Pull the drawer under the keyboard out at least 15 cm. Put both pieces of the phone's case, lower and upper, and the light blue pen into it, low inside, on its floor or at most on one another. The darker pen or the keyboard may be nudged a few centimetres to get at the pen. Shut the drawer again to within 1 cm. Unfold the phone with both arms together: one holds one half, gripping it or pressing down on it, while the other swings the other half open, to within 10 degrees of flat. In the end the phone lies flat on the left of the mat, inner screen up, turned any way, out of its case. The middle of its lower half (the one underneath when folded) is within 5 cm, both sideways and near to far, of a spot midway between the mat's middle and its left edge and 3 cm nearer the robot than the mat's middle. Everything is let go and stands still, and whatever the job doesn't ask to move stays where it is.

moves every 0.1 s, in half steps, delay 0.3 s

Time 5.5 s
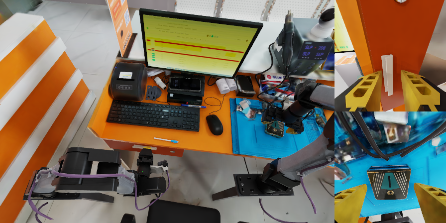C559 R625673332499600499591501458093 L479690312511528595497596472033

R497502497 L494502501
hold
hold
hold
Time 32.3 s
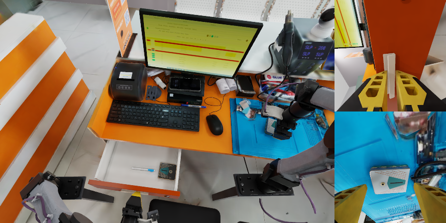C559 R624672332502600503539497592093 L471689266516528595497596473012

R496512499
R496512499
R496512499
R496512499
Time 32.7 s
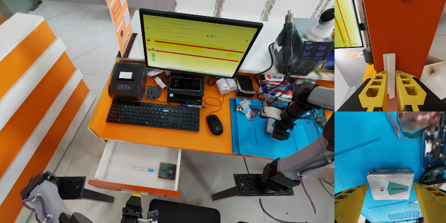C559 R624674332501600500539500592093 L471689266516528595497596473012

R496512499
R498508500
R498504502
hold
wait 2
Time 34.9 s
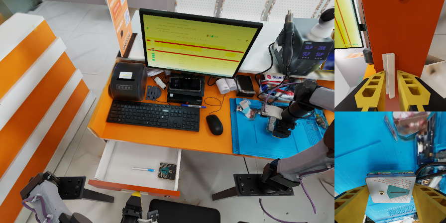C559 R623667332506599511540488591078 L471690265517527595493596473039

R401436541588460490490 L498468462480504484540
R371438554593444495490 L499440478457488473533
R360430560598436498490 L506412488435476459514
R355418557598432507490 L515394493419470451507
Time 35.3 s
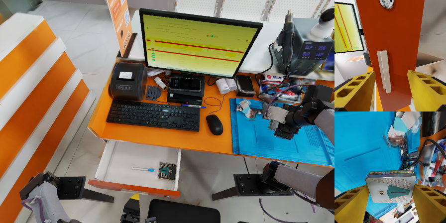C559 R614657331511589544530455584078 L470692260522529593490596472079

R349408550599428511490 L520398496414470448500
R345400541590426519490 L515412501413476450500
R341394530583424522490 L512422499415480449500
R336388520572422527490 L515424503414486446500
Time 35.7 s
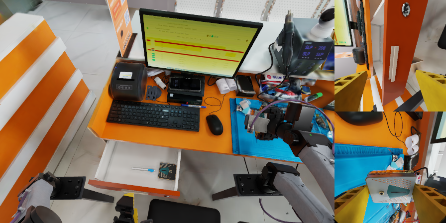C559 R590654333487567573503427568078 L469677258521555581511581442092

R334386511566422528490 L523420503415490439500
R334388500556422530490 L527418521415492433500
R334390492548424532490 L536412531418492426500
R335384488547424535490 L543408562425492414500
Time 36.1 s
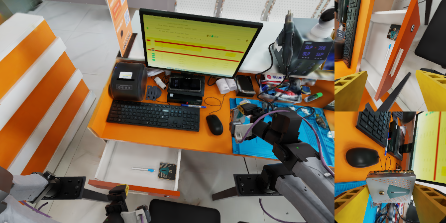C559 R565647334450547573488413548078 L468666259530578555531546417092

R334366490548426538490 L554400584431494401500
R332348493553428543490 L559392608452500394500
R330340491554430549490 L569378614471506390500
R334348484553432552490 L575362614496518392500
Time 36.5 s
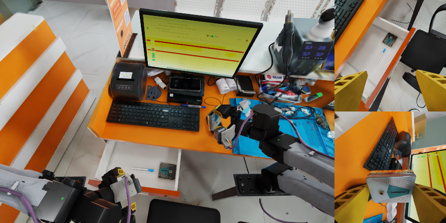C559 R540648329422543547477412542078 L467657272552581528547501412092

R343358478551434552490 L574348619515524394500
R368368478549444553490 L568334622537532401500
R388372478546452551490 L561330624555538408500
R424384480541464546490 L555330619569544417500
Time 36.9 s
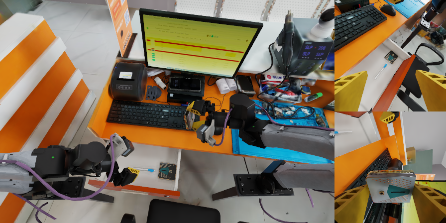C559 R514639326406528519477406526078 L472650294577559524548472417092

R449394485538474541490 L552322613582546420500
R475408489532484534490 L568318583580546429500
R488420492527490529490 L573324553576544436500
R495428495524494525490 L562352519558534450500
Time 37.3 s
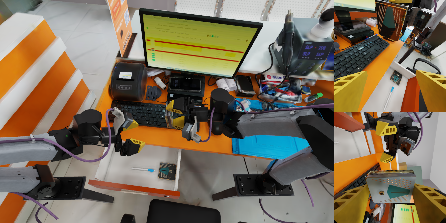C559 R499633324401514502486402513078 L478643317592534521531473409092

R497432497522494524490 L544384502543524462500
R498436498521496522490 L521408495530514471500
R498438498519496520490 L510418498523510474500
R498442500519498520490 L502422502521506477500
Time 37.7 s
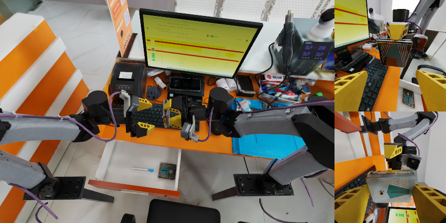C559 R498630323401511500489401510078 L488632325598515511513488402092

R498450500516498517490 L499424506519504477500
R500460500513500513490 L499426506518502478500
R502470500510500510490 L500428508518502478500
R502480500506500507490 L497434507516500480500
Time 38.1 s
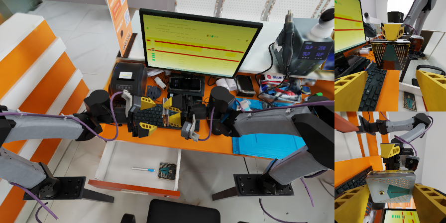C559 R497626323400506499494400506078 L490631323599512507508492401092

R502486500 L497446505513500485500
R502492502 L496462501508498490500
R502496502 L494470501505498493500
L495480503503498495500
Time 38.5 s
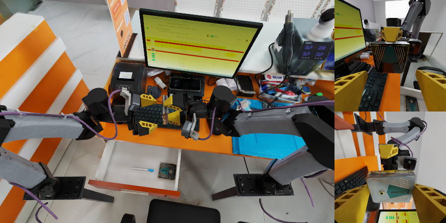C559 R497623323400502498498400502078 L491625324600506505506497400092

L497492503
hold
L500504502
L500504502
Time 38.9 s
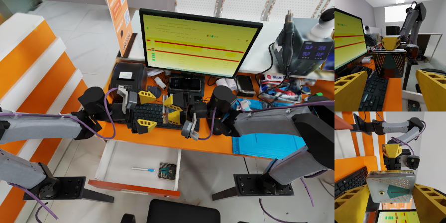C559 R497623323400502498498400502078 L491621324600502506506500400092

L500504502
L500504500
L500504500
L500504500
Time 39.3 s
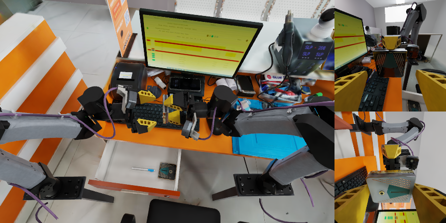C559 R497622323400501498499400501078 L491621324600501506506500400092

L500504500
L500504500
L500504502
L509508504
L520510508498502502500
L532512507498504502500
L541520509498506502500
L542532503495508505500
L538534498495508505500
L526526496497506505500
L518524496497504505500
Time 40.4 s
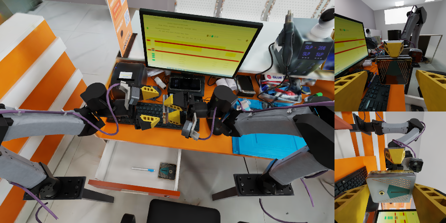C559 R497622323400501498499400501078 L495619326600500505505501400092

L511526495497502505500
L509530496495502505500
L509530496495502505500
L509530496495502505500
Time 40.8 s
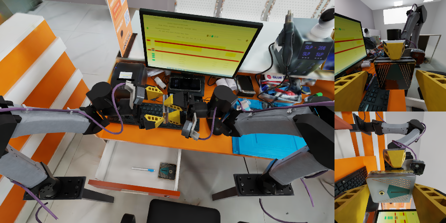C559 R497622323400501498499400501078 L497619326600499504504502400092

L507526496497502505500
L503516497
L502506500
hold
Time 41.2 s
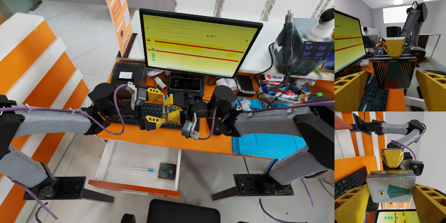C559 R497622323400501498499400501078 L498622326600501503503500400092

hold
hold
hold
hold
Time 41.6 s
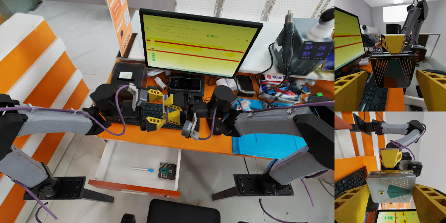C559 R497622323400501498499400501078 L498622326600502502502500400092

L500500500500500500468
L500500500500500500468
L500500500500500500484
L498500502500498500487
L498500502500498500487
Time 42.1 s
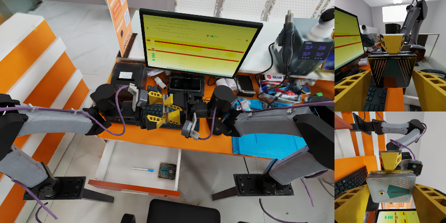C559 R497622323400501499499400502078 L498622325600502501501499400075

L498500502500498500487
L490500502
L482500502500496500490
L474502502500494500490
L465502500500494502490
L442502497498490502490
L420500500500484502490
R503496503 L403510497500478508490
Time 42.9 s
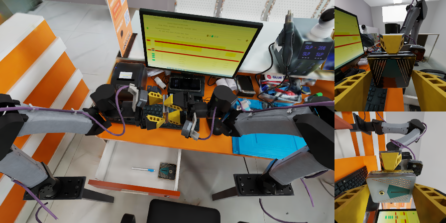C559 R497623323400502498498400502078 L498623325600502501501499400075

R503496503 L407516488499476515490
R503496503 L411542467499474531490
R503498503 L408570457498470548490
R501496504 L405598450500470564490
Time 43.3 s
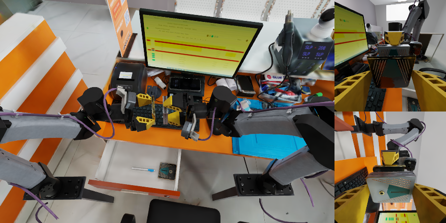C559 R497623322400502497498400502078 L486624324599505510510498400075

R500498502 L404618446500472574490
L400636440499482586490
L394646440499486595490
L387650437499496605490
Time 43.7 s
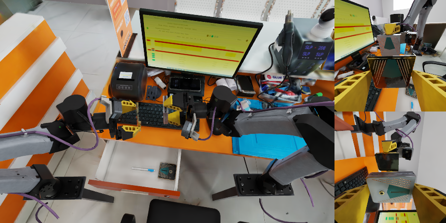C559 R497623323400502498498400502078 L473628316595523523523506403075

L385642434500506611490
L386632438499518615490
L389616443501526613490
L406624456499526597490
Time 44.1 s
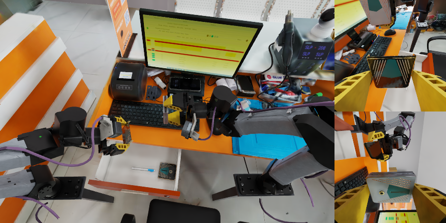C559 R497623323400502498498400502078 L461646306575561525520516403075

L414632462500524582490
L436634478500516555490
L452636486500508535490
L468630495496504526490
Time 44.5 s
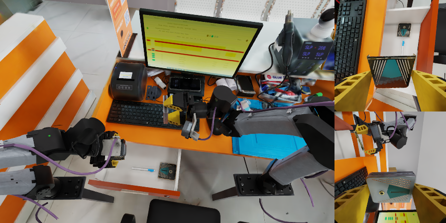C559 R497623323400501498499400502078 L451664299541590517497520402075

L492612502494502520490
L506594509492502520490
L508582508491502523490
L513560511492502518490
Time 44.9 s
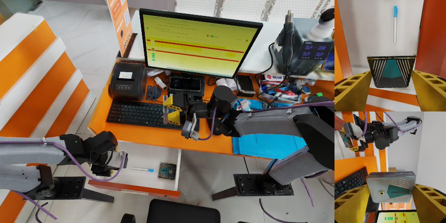C559 R497622323400501498499400501078 L443686296519598510490512401075

L515546511493502514490
L505538505494502512490
L493536497493502514490
L488528494493502514490
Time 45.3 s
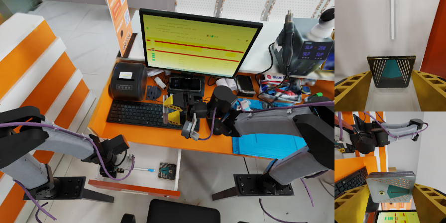C559 R497622323400501498499400501078 L445699297507600504488504401075

L487524495493502514490
L489512496496502509490
L487506495495500507490
L484502493497500507490
